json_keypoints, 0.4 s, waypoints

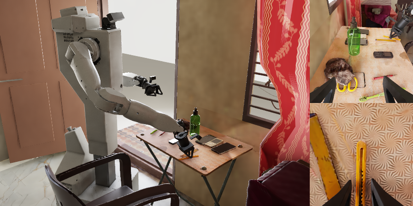R 695 -180 17, 29 25 -92, 67 -75 0, 26. L 347 233 229, 87 -42 -27, -43 -90 1, 62. Camera 1027 -1642 889, -33 88 -34, 94 35 0
{"right": {"points": [660.1, -210.6, 127.6, 679.4, -163.2, 16.7, 710.0, -197.4, 16.8]}, "left": {"points": [243.1, 283.8, 261.2, 329.4, 196.5, 229.3, 364.8, 270.4, 228.4]}}

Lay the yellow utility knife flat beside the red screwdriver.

{"right": {"points": [658.2, -211.6, 125.0, 684.1, -172.1, 14.1, 699.6, -189.4, 14.0]}, "left": {"points": [243.1, 283.8, 261.2, 329.3, 196.4, 229.4, 364.8, 270.3, 228.4]}}
